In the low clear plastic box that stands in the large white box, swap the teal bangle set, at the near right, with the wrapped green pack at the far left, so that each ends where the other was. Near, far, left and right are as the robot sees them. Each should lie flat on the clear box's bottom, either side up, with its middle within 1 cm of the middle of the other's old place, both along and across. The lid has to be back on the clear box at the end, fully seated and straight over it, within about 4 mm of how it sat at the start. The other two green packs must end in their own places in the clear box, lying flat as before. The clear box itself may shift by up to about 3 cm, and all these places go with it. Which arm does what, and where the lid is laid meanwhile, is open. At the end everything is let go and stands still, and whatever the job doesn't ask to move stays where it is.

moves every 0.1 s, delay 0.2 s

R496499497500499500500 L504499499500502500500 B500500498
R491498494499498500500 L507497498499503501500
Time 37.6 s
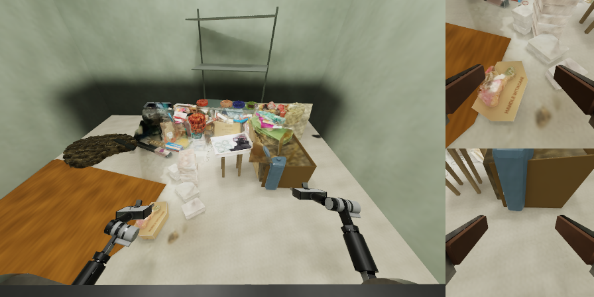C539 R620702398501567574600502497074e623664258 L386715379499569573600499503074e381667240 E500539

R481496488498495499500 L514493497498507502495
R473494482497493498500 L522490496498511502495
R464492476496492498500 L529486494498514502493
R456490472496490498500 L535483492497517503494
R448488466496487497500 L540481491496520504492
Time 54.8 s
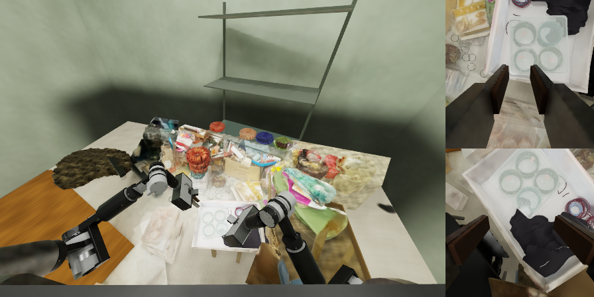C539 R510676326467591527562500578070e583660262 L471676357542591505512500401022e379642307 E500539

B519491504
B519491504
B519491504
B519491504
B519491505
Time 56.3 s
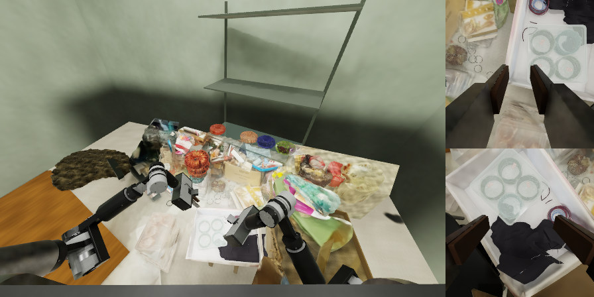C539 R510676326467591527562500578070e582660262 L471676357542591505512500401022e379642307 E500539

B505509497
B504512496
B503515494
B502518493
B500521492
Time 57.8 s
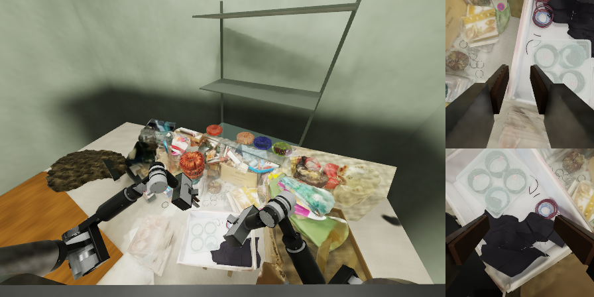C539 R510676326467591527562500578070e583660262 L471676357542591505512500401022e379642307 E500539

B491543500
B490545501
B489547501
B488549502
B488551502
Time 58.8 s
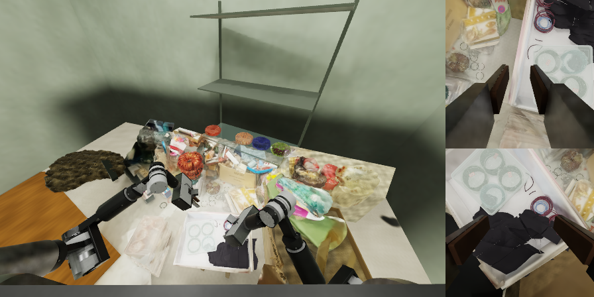C539 R510676326467591527562500578070e582660262 L471676357542591505512500401022e378642307 E500539

B487554497
B488552497
B489545498
B492532499
B495519500
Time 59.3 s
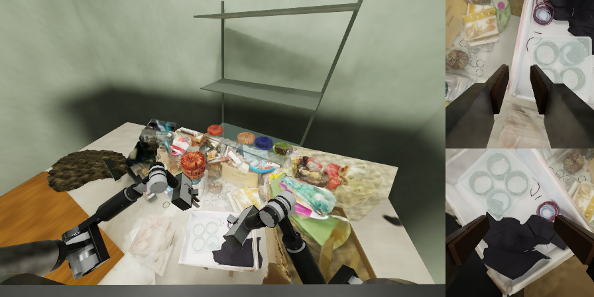C539 R510676326467591527562500578070e583660262 L471676357542591505512500401022e379642307 E500539

B497509500
hold
hold
hold
hold
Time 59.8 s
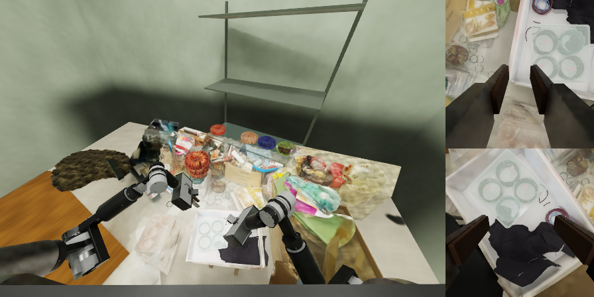C539 R510676326467591527562500578070e582660262 L471676357542591505512500401022e379642307 E500539

hold
L500504498500500501500
L500509495500500503500
L500517491499500506500
L500524488499500508500
L500527486499500509500e520513488
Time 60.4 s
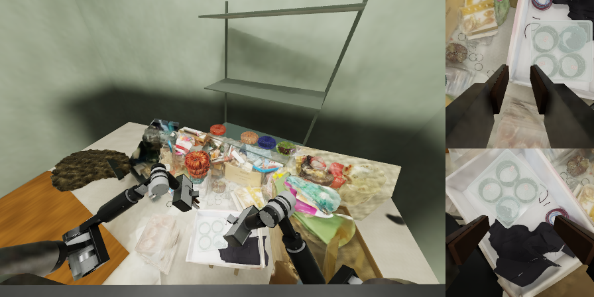C539 R510676326467591527562500578070e582660262 L471679355539592505512500401022e380643306 E500539

L500528484499500510500e525515484
L502524486499500508500
L501520489499500507500
L500512493499500504500e515509488
L500504497e514510486
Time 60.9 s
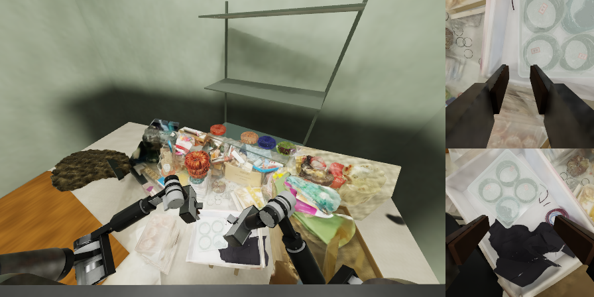C539 R510676326467591527562500578070e582660262 L471693348521598503512500401022e389647301 E500539

L501502498
hold
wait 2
L504503501500500504500
L509506502499500507500
L517509504499500510500
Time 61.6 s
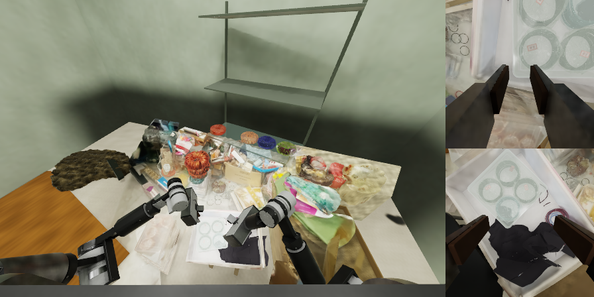C539 R510676326467591527562500578070e582660262 L471695347519598502512500401022e394649298 E500539

L522512505499500513500e550489507
L524512505499500510500e547491501
L526513504499500505500
L518510503
L512506502
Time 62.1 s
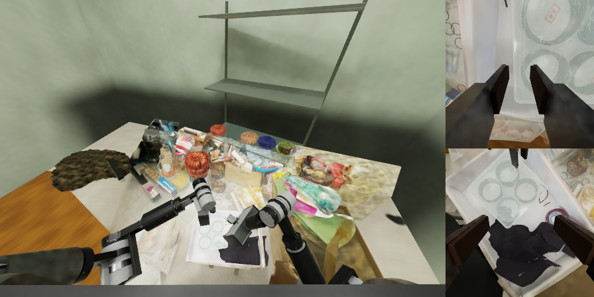C539 R510676326467591527562500578070e583660262 L483702349500600500512500401022e413644302 E500539

L506503501500500500477
L501501500500500500477
L500501500500500500487e503503495
L499499499500500500487e504503495
L500501499500500500487
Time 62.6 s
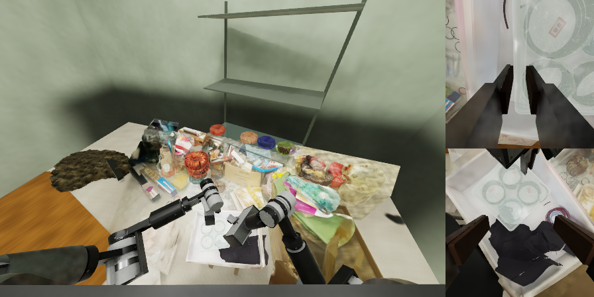C539 R510676326467591527562500578070e582660262 L485703350499600500511501401013e417642302 E500539

B499501506
L500500500
hold
L500494499
L500489499
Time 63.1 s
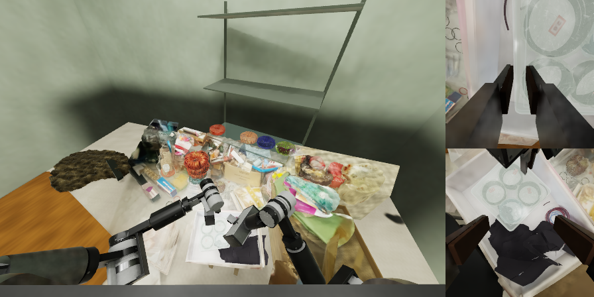C539 R510676326467591527562500578070e582660262 L486703350500600501511501401013e418643302 E500539

L501485501
L501483501
L500488500
L500494500
L500497500
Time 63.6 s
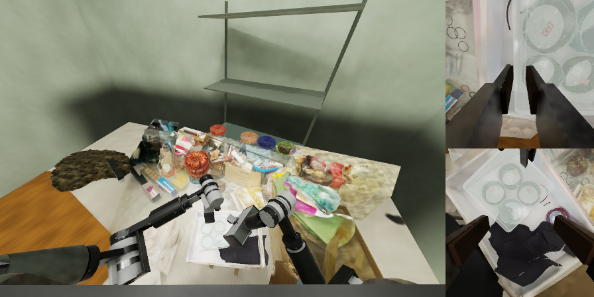C539 R510676326467591527562500578070e582660262 L485696350499600500511500401013e419642303 E500539

hold
hold
hold
L495500501
L489500502
L476501504
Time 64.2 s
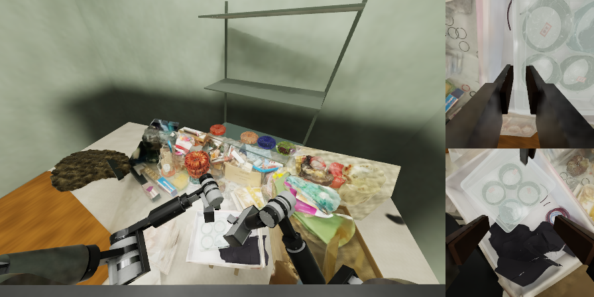C539 R510676326467591527562500578070e582660262 L485695350499600500511501401013e418642303 E500539

L465501506
L454501508
L446501509
L439501510
L435501510
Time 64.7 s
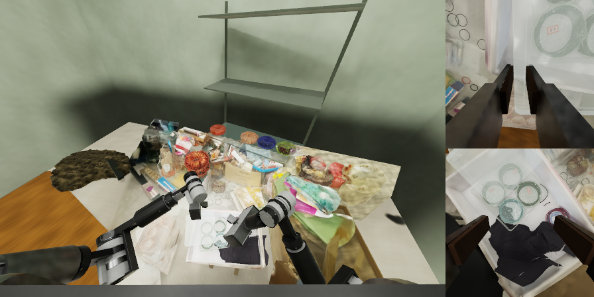C539 R510676326467591527562500578070e582660262 L467695353500600500511500401013e404645303 E500539

L434504510
L433507511500501500490
L438515510501503499490
L442523509502505498490
L451531507502507498490
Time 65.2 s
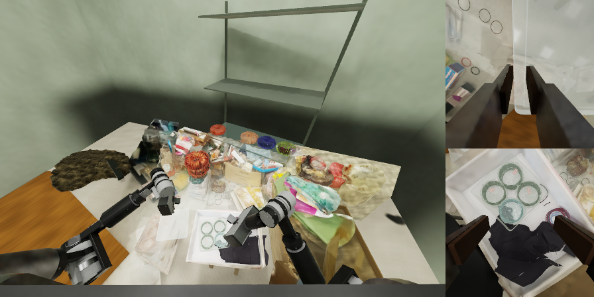C539 R510676326467591527562500578070e582660262 L432697359500600501509501400013e377647300 E500539

L459536505502508498490
L472538502501508497490
L482539500502508497490
L491534499502507498490
L497530498501506498490
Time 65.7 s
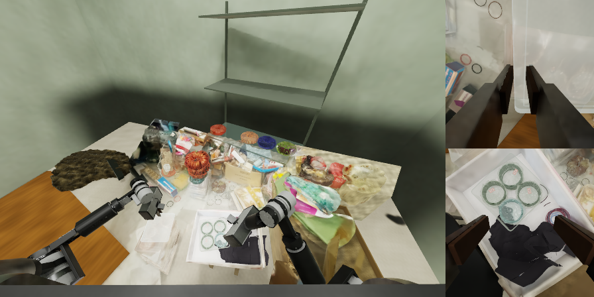C539 R510676326467591527562500578070e582660262 L410717363508600506493506400013e358647290 E500539

L500521499501505499490
L499513498500503500490
L500506501500501499514
L500502502500500500506
hold
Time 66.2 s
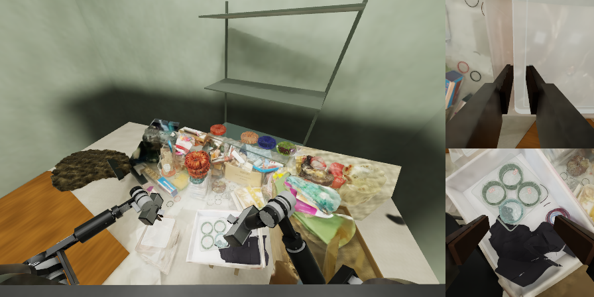C539 R510676326467591527562500578070e582660262 L410727363510599507486508401017e356649287 E500539

hold
hold
hold
L500492500
L500485500
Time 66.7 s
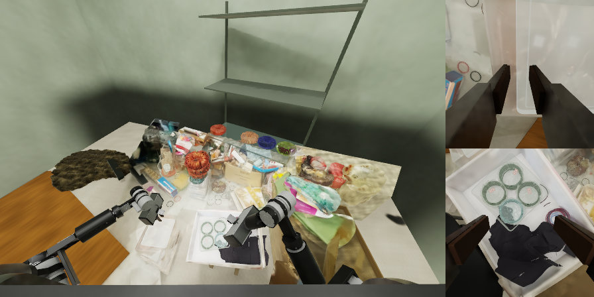C539 R510676326467591527562500578070e583660262 L410727363510599506486508401020e356648288 E500539

L501471500
Re509500510 L503458500500501499500
R499502500e511500512 L514453497499504498504
R498504501 L523451494498505497500
R495508499 L536457490498508495519
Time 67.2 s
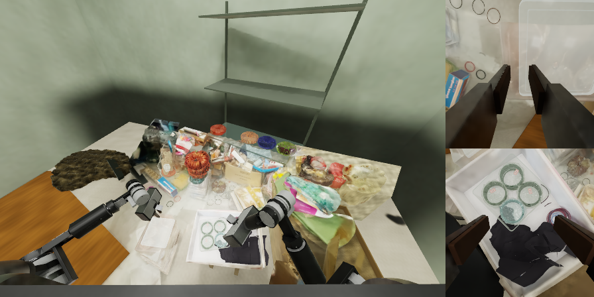C539 R510676326467591527562500578070e584661264 L412709362511599505484506402021e356646291 E500539

R493512499 L545465487497510494517
R491515498e508501504 L553480484496512494524
R490517498499499501500e509501505 L559491482496514493521
R490519499 L562496480495514492517
R489520498 L563499480494514492512
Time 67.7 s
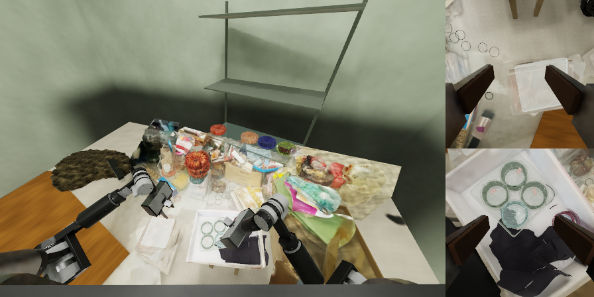C539 R505682326466590527562500579070e586661263 L438694354522597494464503407060e366644299 E500539

R489519497 L559500481495514493500
R490518497 L555500482496513493500
R491515498e505500507 L547501485496510494500
R493513498e507500510 L539502487496508496500
R496509500 L527502491498506497500
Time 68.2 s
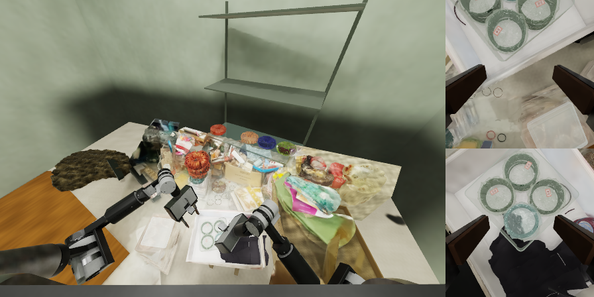C539 R500691325466590526562500579070e586662262 L467694344531593480444500417071e382644304 E500539

R497506499 L516501495499504498500
R499503499 L507501498
hold
hold
hold
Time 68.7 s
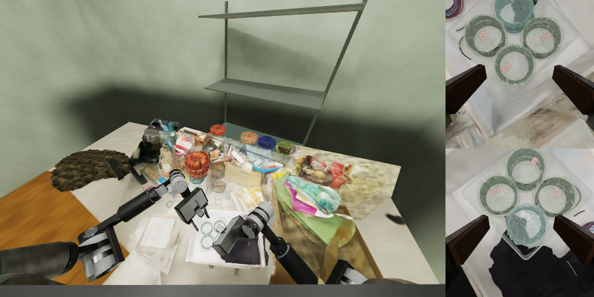C539 R498695325466590526561500579070e587662263 L477695341533591474438500422071e391644306 E500539

R502500500 L502500500
R503500501 L503500500
R505500501 L504500500
R506500500500501499500 L506501501
R505501500 L505501501
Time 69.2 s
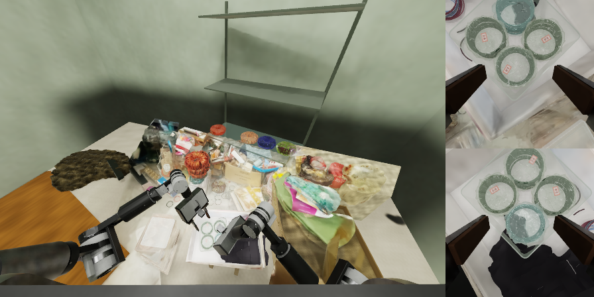C539 R499695325466590526562501579070e588662264 L478695341533591474438500422071e392644306 E500539

R503501500e509500508 L504500500
R502500500e508500508 L502500500e506502497
Le505503497
hold
hold
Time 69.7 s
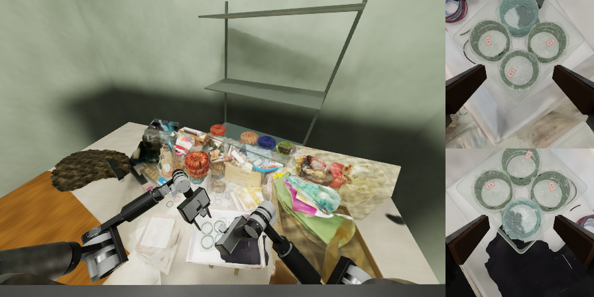C539 R501695325467591526562500578070e590662265 L480695341533591474438500422071e394644306 E500539

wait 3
R499503501 L501502500
R499505501 L502504499
R498509502 L503509497
R496512503 L504512496
R495514504 L505514496
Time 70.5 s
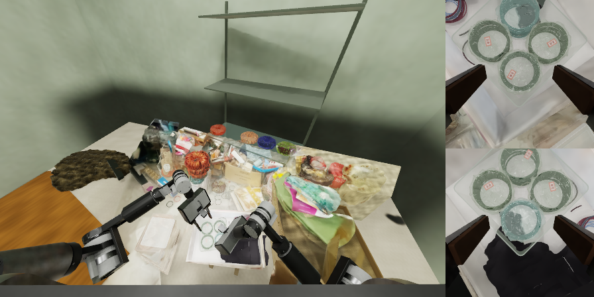C539 R500696326467591526562500578070e590662265 L481696341533591474438500422071e395644305 E500539

R495515504 L505515496500501500500
R496512503e504500505 L504512496
R497510502e505499506 L503510497
R499506502 L502506498499500500494
R499502501 L501502499499500500494
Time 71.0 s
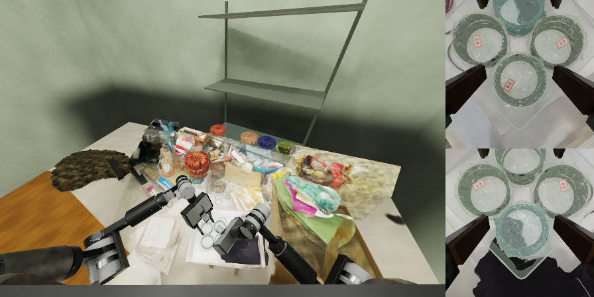C539 R498704328467591526562500578070e591662266 L483704339533591474437500422071e397646303 E500539

R500501501500500501484 L500501500500500500485e504503496
R500501500500500501484 L500500500500500500487e503503496
R500500499500500500491 L501500499500500500491
R500500500500500499491 L500500500500500500491
R500501500500500500491 L500500500500500500491
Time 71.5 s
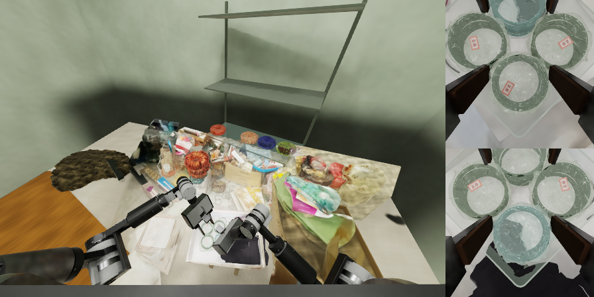C539 R497704328466590526562500578062e591662267 L483704338533591473437500422062e398647302 E500539

hold
hold
R500497499 L500497500
R500494500 L500494500
R500488501e502497510 L500488500
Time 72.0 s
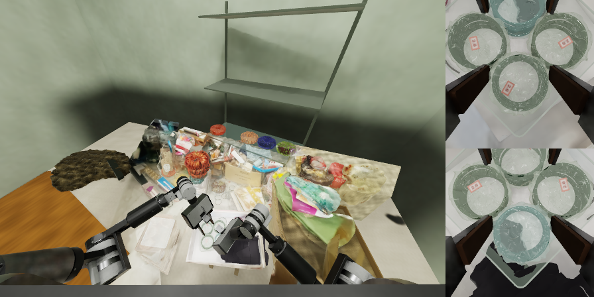C539 R497704328466590526562500578062e591662267 L483704338533591473437500422062e398647302 E500539

R500483500e501497512 L500483500
R500482501 L500482501
R499482501 L500482501
R499486501 L500487501
R499491501 L501492501
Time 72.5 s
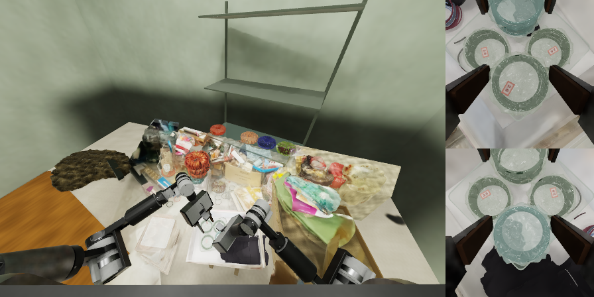C539 R498696328467591526562500578062e591660270 L483695338533591473437500422062e398645303 E500539

R500495500 L501496501
hold
hold
hold
hold
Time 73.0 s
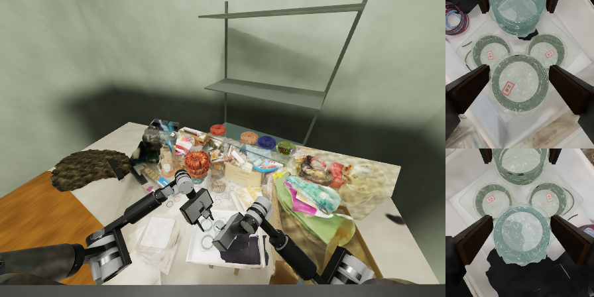C539 R498693328466590526562500578062e590660271 L483693338533591473437500422062e398645304 E500539

R504497497 L504500497
R508494494 L508501493
R515491489 L516502487
R520489484 L523502482
R523494481 L526502480
R525498480 L528502479
R522500483 L524502482
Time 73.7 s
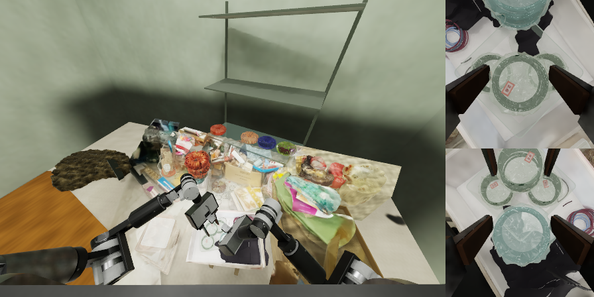C539 R505689322466590526562500578062e595662268 L492694332533591473437500422062e403646302 E500539

R518501486 L519502485500499500490
R511500491 L511501491
R504500497 L504500496
L502500499
L501501499e503503496
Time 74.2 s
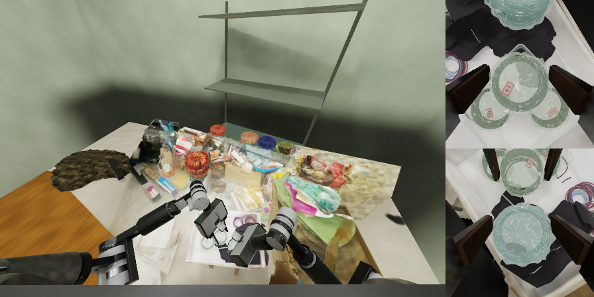C539 R514689315466590526562500578062e603664263 L501694325533591474438500422062e410648298 E500539

Le502503496
hold
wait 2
L500502500
L500504500
L500507500
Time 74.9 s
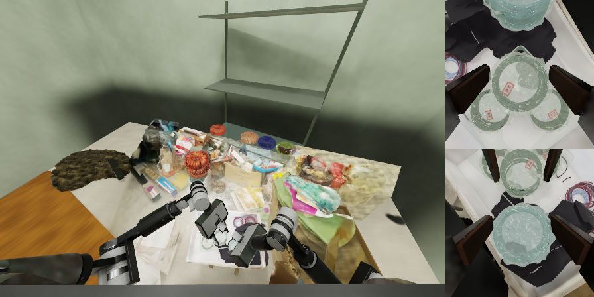C539 R514689315466590526562500578062e603665263 L502695325533591474438500422062e411648297 E500539

L500508499
L501505498
L502503498
L501505499
L500508500
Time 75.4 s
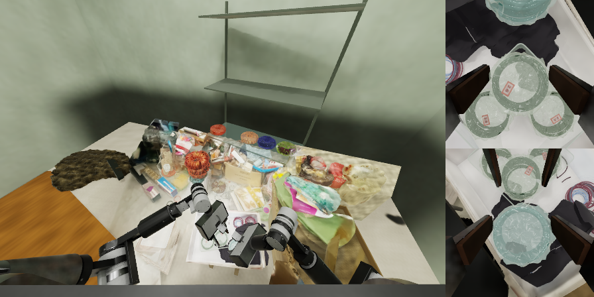C539 R514689315466590526562500578062e603665263 L502698324533591474438500422062e411649296 E500539

L499508500
L499508500e501504494
L499507500e502504494
L499505500
L499503500500500499514
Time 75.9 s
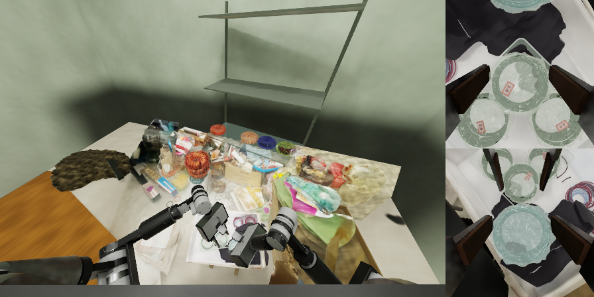C539 R514689315466590526562500578062e603665263 L502701324533591474438500422062e411650295 E500539

L500501500500500499505
hold
hold
hold
hold
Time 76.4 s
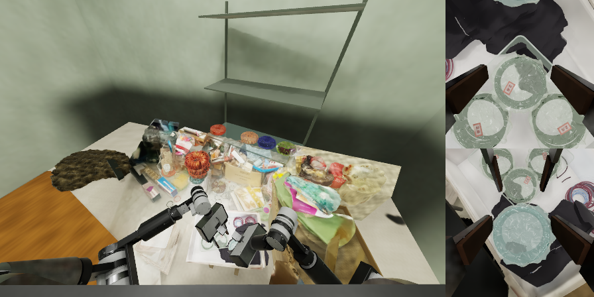C539 R514689315466590526562500578062e603665263 L502702324534590474438500422067e411650295 E500539

L500495500
L500489500
L499482501
L498477501
L489481505501498501500
L480486509502497501500
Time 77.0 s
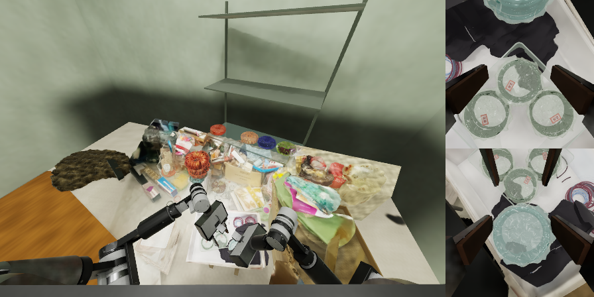C539 R514689315466590526562500578062e603665263 L501696324534590473438500422067e410650295 E500539

R497500502 L468493514502495501500
R494500504 L459499517502493501500
R488500510 L449501520502492501494
R482500515 L442501523502490501494
R476500518 L436500525503489502484
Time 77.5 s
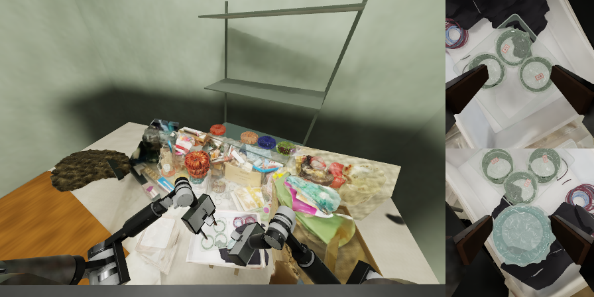C539 R512689316466590526563501578062e601664264 L485691331534592480445502417065e398651296 E500539

R472500521 L432500527503489502486
R470499524 L430502528503489502480
R468499526 L429503527503489502483
R467500525 L431511526503489502484
R468502524 L433519526502490502488
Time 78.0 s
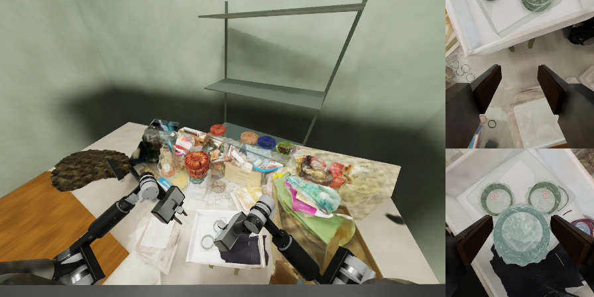C539 R496689329466590526563501578062e588658274 L445691348534594493465506406034e372651291 E500539

R472505522 L440527523502491502494
R475506520500499499490e484484522 L446533520502491502500
R481507515e490486521 L455534515501493501500
R486508512 L463533513501494501500
R492508507 L475528508501496501500
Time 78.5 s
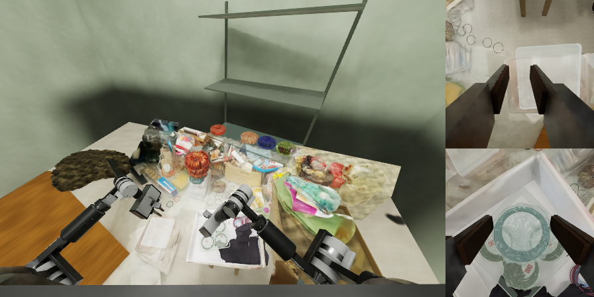C539 R482692340467591526562500578062e578652282 L416704360532595503480510402022e356650284 E500539

R497506502 L485523504
R499503501e504498508 L493513502
R500501500e506497510 L498505500
hold
hold
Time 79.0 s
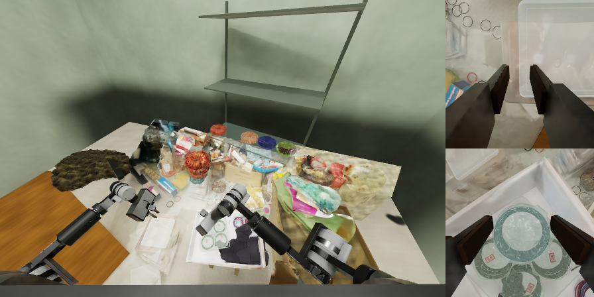C539 R479695342467591526562500578062e577649286 L406716363531595505485511402021e353650281 E500539

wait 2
R500503500
R500505500
R500507500
R500508500
R499505500e505498508 L500500500500499501500
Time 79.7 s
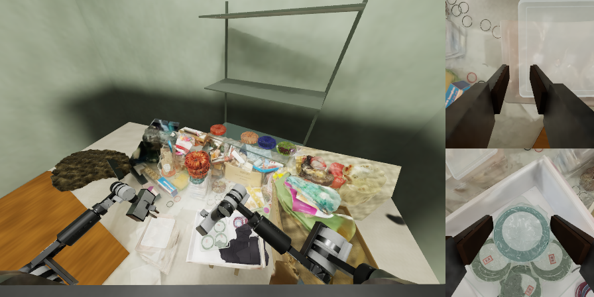C539 R479696343467591526562500578062e577649287 L406716363531595505485511402021e353651280 E500539

R498503501e505496510 L501501500500499502500
R500505502 L502507500501498509500
R500507500 L502511500502497515500
R501508500 L505514499502498514500
R501508499 L506516499502498513500
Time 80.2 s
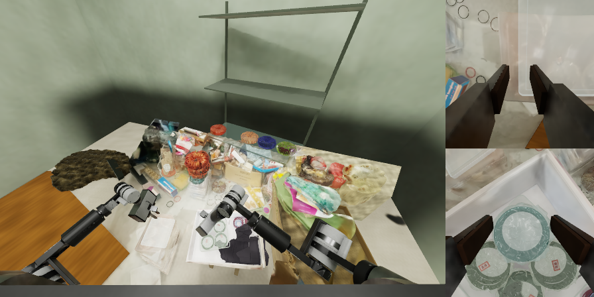C539 R479699343467591526562500578062e579648289 L406718363522597507486510402021e356651281 E500539

R501507498 L506514499502498508500
R502506499e506500505 L506512500
R501503500501499500514e506499506 L503507499500500500489
R501501501501499500506 L501502500500500500489
L500501501500499501485
